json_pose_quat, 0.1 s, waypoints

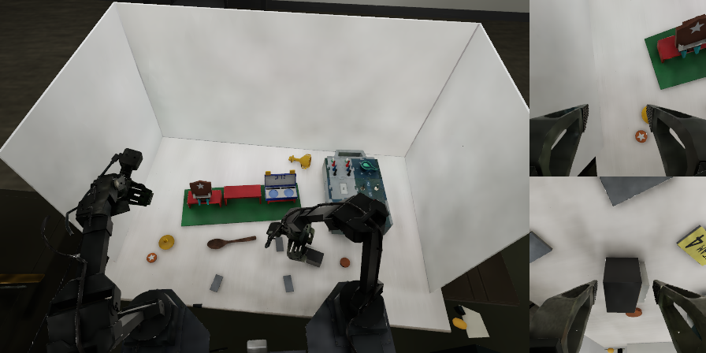R 210 -184 40, -15 -30 -94, 91 -41 -1, 65. L 325 357 292, 46 10 -88, -25 -94 -23, 62. Camera -167 -8 1059, 57 -4 -82, -6 -100 1
{"right": {"position": [0.210, -0.184, 0.040], "rotation": [0.090, 0.828, 0.534, -0.146], "gripper": 0.065}, "left": {"position": [0.325, 0.357, 0.292], "rotation": [0.085, -0.959, 0.148, -0.225], "gripper": 0.062}}

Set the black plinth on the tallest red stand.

{"right": {"position": [0.210, -0.186, 0.034], "rotation": [0.091, 0.831, 0.529, -0.145], "gripper": 0.066}, "left": {"rotation": [0.084, -0.959, 0.148, -0.225]}}
